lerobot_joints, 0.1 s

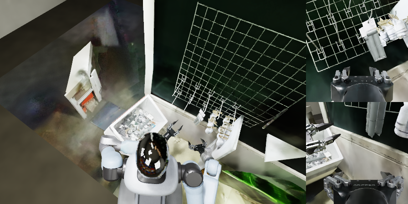R joints -110 78 71 135 17 -32 -40, 300 -325 556, 78 23 -58, 27 -96 -2, 104. L joints 21 -66 65 -105 -13 3 -50, 404 -200 627, 73 -67 13, -58 -71 -40, 57. Camera -115 -4 1821, 51 2 -86, 7 -100 1
{"right_j1.pos": -109.9, "right_j2.pos": 78.4, "right_j3.pos": 70.9, "right_j4.pos": 135.0, "right_j5.pos": 16.9, "right_j6.pos": -32.2, "right_j7.pos": -39.6, "right_grip.pos": 100, "left_j1.pos": 21.3, "left_j2.pos": -66.2, "left_j3.pos": 65.4, "left_j4.pos": -105.1, "left_j5.pos": -12.5, "left_j6.pos": 2.6, "left_j7.pos": -50.1, "left_grip.pos": 55}

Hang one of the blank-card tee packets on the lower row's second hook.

{"right_j1.pos": -109.9, "right_j2.pos": 78.4, "right_j3.pos": 70.9, "right_j4.pos": 135.0, "right_j5.pos": 16.9, "right_j6.pos": -32.2, "right_j7.pos": -39.6, "right_grip.pos": 100, "left_j1.pos": 22.1, "left_j2.pos": -63.6, "left_j3.pos": 63.7, "left_j4.pos": -106.9, "left_j5.pos": -15.1, "left_j6.pos": 4.3, "left_j7.pos": -48.3, "left_grip.pos": 55}
